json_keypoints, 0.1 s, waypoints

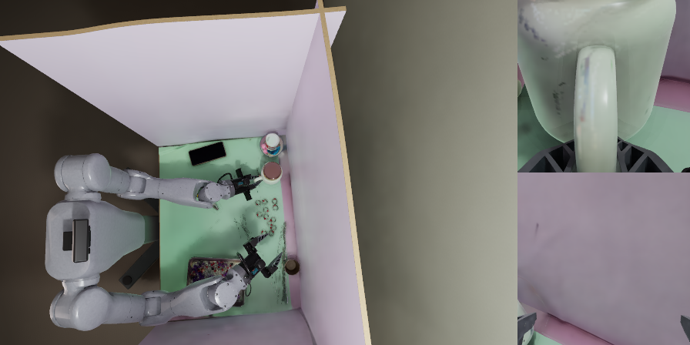R 575 -69 284, 73 52 -44, 50 -85 -17, 82. L 536 192 55, 80 27 -53, 32 -95 0, 13. Camera 536 47 1418, 0 13 -99, 100 -5 -1
{"right": {"points": [487.1, -132.2, 336.2, 549.2, -26.2, 292.7, 600.7, -112.6, 275.2]}, "left": {"points": [439.8, 159.7, 118.7, 541.3, 176.6, 54.7, 530.7, 207.8, 54.6]}}

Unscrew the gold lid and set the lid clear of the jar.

{"right": {"points": [532.1, -76.0, 336.4, 556.7, 41.2, 284.7, 625.9, -29.1, 258.9]}, "left": {"points": [396.5, 146.6, 126.1, 498.6, 151.8, 62.5, 495.7, 171.5, 62.5]}}
